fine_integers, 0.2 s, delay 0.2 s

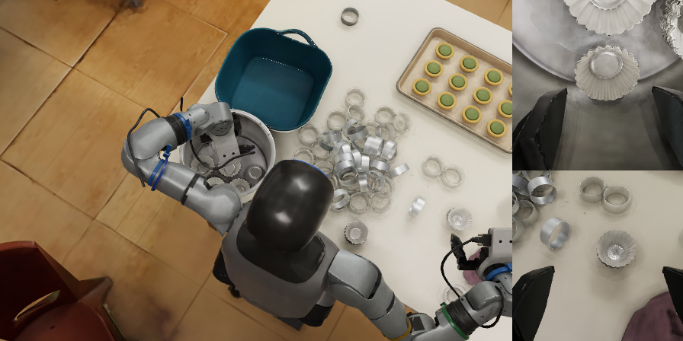R 220 -343 119, 67 41 -62, 47 -88 -7, 82. L 191 253 52, 8 8 -99, -70 71 0, 63. Camera -187 -41 1183, 29 15 -94, 47 -88 0
21971,-34291,11852,-25362,-5941,-12009,8180,19125,25295,5180,-11572,28130,627,6313

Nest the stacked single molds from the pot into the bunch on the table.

21973,-34292,11857,-25364,-5944,-12011,8180,19145,25294,4942,-11520,28133,688,6400
